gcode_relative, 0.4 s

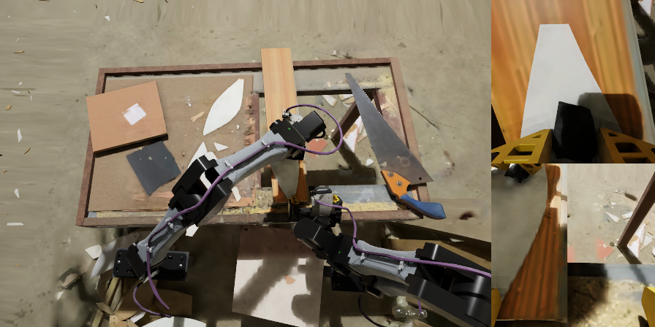R 214 -148 23, 85 8 -52, 10 -99 2, 93. L 368 -67 29, 31 -6 -95, -13 -99 2, 28. Camera 32 38 898, 30 2 -95, 6 -100 0

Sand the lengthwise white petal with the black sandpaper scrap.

T2 G91 G1 X6.9 Y1.3 Z2.5 A-0.1 B-0.4 C0.1 S23.8
